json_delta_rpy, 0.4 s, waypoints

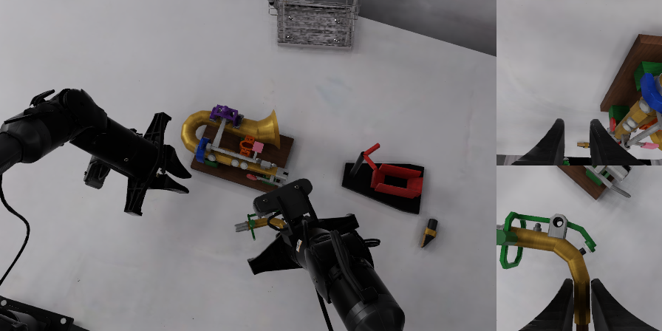R 279 -49 106, 27 26 -93, 69 -72 0, 11. L 305 149 100, 7 -60 -80, 99 12 0, 18. Camera 91 -45 899, 32 12 -94, 34 -94 0

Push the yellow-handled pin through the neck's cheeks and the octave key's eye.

{"right": {"position": {"x": 0.2, "y": -0.3, "z": 0.0}, "grip": 0.00}, "left": {"position": {"x": 20.2, "y": 115.4, "z": -46.8}, "rotation": {"roll": -0.6, "pitch": -0.6, "yaw": 19.3}}}
